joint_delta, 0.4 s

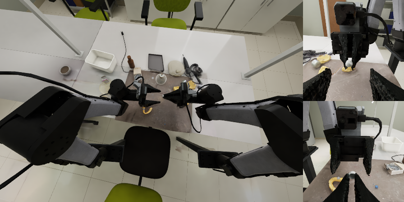R joints 24 119 40 81 -67 3, 299 -9 127, 0 100 0, 100 0 -2, 10. L joints -20 116 38 75 70 2, 297 28 126, -1 -100 -1, -100 1 2, 57. Camera 157 47 528, 28 3 -96, 5 -100 -2

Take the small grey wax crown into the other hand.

R500500500500500500497 L490499508496487497499
